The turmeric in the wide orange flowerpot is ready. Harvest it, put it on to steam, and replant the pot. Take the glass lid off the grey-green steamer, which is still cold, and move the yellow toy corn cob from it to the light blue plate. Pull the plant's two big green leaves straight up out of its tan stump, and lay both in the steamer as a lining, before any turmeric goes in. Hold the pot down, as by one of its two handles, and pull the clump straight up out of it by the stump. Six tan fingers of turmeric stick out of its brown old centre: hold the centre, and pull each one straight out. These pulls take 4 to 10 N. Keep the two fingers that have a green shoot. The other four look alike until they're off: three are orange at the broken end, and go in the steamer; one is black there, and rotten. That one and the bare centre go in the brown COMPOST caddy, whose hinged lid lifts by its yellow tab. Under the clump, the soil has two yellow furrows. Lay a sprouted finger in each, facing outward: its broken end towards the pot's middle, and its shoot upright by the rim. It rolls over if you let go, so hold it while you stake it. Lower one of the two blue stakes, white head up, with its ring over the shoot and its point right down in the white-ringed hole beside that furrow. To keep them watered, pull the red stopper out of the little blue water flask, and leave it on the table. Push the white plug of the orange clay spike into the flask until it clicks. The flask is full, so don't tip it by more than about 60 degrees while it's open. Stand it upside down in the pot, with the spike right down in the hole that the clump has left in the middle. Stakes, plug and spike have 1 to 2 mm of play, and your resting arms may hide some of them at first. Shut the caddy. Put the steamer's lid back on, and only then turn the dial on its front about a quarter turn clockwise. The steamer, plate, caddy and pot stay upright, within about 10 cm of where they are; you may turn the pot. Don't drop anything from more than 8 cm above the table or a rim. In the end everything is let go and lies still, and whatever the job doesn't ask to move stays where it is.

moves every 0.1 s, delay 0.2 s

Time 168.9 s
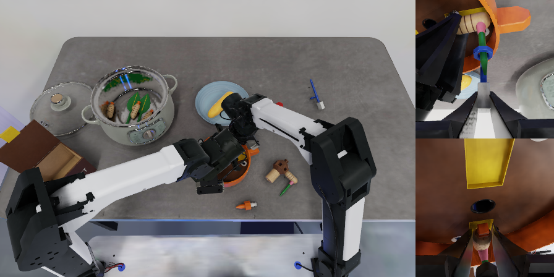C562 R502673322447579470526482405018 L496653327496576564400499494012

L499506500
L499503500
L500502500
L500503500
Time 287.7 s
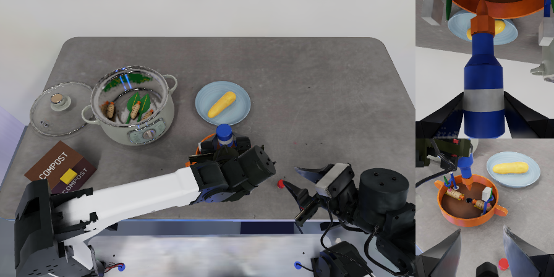C562 R546631297446557562576501565040 L512635326502548587401512496038

L499507503502500506490
L498506503503499503490
L498507503503499503490
L498505503503498503490
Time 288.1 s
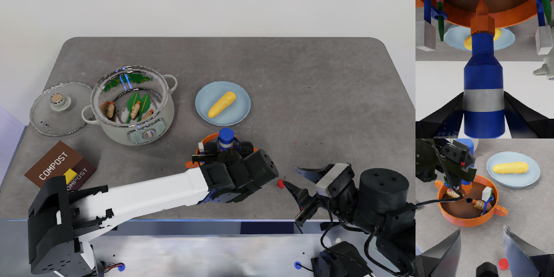C562 R546631297446557562576501565040 L513640326500550587400501499038

L498504503503498502490
L497505503503498502490
L497505503503498502490
L497503503503498502490
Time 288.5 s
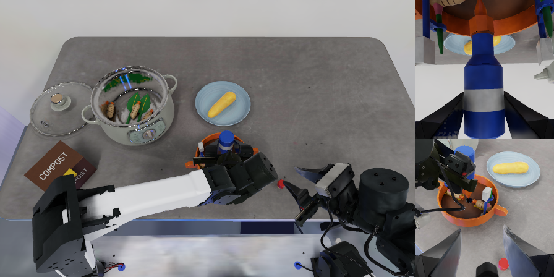C562 R546631297446557562576501565040 L513643326500550587400499500038

L497499503503498502490
L497497503503498501490
L496497503503498501490
L496497503503498502490
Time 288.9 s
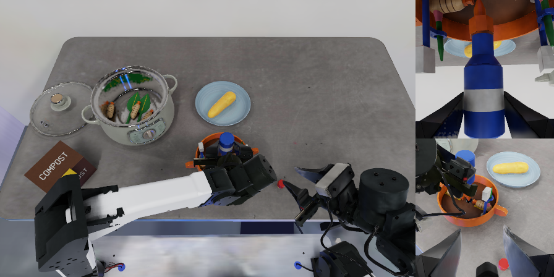C562 R546631297446557562576501565040 L513645326500550587400499500038

L496496503503498502490
L497497502
L499498501
hold
